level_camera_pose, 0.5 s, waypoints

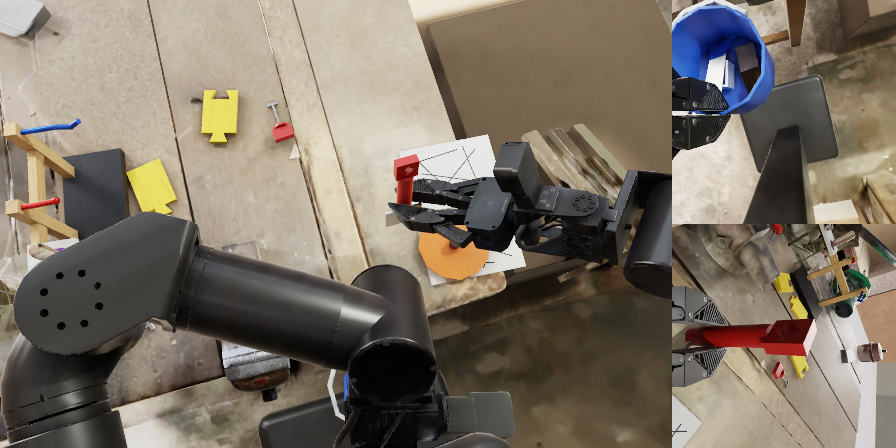R 94 766 229, -81 52 27, 41 16 90, 21. L 69 820 -83, 4 99 -17, 1 -17 -99, 4. Camera 890, 0 97 25, 100 0 0
R524691307419552527541516590021 L517705229504599483501483401004

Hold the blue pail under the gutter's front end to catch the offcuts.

R530687324418548532541509591000 L517693233504599486502486401000
